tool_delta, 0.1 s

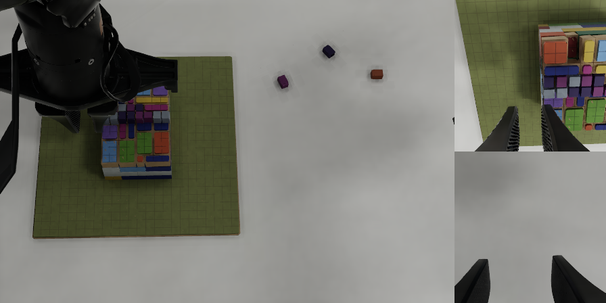R 256 531 270, -7 97 24, 96 1 28, 39. L -99 605 305, 0 100 -2, 100 0 3, 14. Camera 680, 4 91 41, 100 -4 0

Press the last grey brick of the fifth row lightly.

R500500500500500500501 L501500504500500500499
